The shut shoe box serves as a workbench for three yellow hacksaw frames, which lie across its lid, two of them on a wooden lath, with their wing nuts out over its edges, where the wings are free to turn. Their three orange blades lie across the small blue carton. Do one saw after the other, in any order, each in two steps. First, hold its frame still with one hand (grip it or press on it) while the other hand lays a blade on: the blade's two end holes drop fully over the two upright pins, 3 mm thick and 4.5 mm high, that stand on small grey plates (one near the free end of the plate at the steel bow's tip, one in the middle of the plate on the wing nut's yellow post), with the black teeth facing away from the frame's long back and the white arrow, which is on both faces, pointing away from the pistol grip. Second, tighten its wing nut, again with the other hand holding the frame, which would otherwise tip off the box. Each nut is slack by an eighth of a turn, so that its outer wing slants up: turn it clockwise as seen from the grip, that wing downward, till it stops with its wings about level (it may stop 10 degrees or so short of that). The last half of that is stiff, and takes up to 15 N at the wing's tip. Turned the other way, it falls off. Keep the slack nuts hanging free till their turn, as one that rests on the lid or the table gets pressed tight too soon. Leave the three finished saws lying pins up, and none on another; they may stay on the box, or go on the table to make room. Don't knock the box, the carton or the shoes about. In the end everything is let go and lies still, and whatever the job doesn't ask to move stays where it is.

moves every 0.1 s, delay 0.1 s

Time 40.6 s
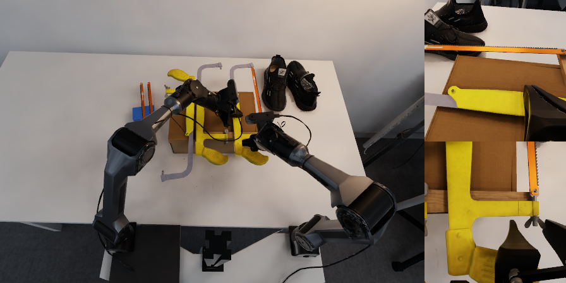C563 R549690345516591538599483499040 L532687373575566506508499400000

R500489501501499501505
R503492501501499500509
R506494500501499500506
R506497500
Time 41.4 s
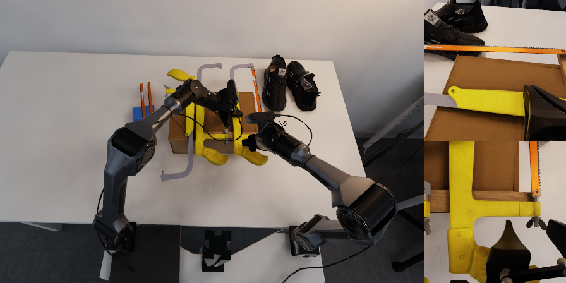C563 R549691346514591538599485500050 L532687373575566506508499400000

R505503499
R505501499
R505500499
R506499498
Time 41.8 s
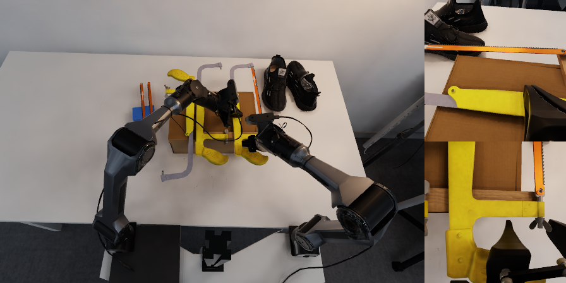C563 R549692346513591539599486501050 L532687373575566506508499400000

R506499497
R506499497
R506499497
R506499497
R506499497
R505499497
R504499498
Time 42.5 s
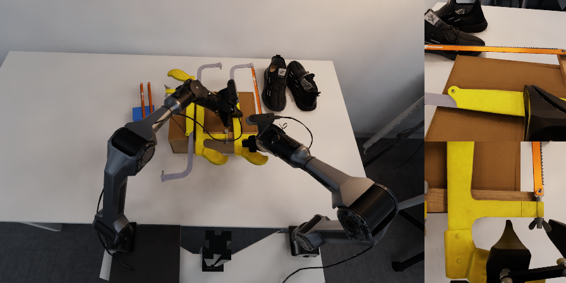C563 R549692346513591540599486500050 L532687373575566506508499400000

R503499498
R502499499
R502499499
R502499499
R502499499
R502499499
R502499499
R502499499
hold
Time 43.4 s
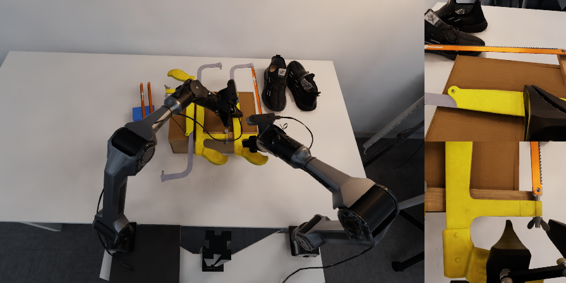C563 R550692346513591540599485500050 L532687373575566506508499400000

hold
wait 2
R500495501
R500490501
R499486501
